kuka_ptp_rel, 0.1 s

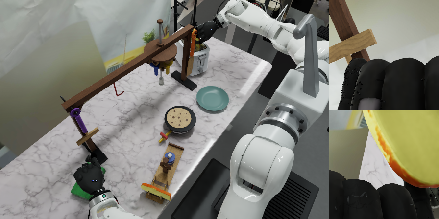R joints -42 -34 53 -54 -142 -32 -64, 575 -450 210, 29 -18 -94, -46 -89 3, 34, tips 14 -132 210, 28 -162 197, 12 -122 113, 25 -126 115, 25 -115 98. L joints 106 -33 -97 -79 65 -22 37, 474 449 199, 47 -42 -78, 85 -3 53, 48, tips -25 136 196, -14 191 200, -8 130 109, -4 126 98, 9 126 85. Camera 41 551 1052, 36 -46 -81, -79 -61 0

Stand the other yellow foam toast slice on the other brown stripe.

R: PTP_REL {A1 -0.05, A2 -0.32, A3 -0.10, A4 0.53, A5 -0.14, A6 0.47, A7 0.02}
R: GRIP(37.6)
L: GRIP(47.4)
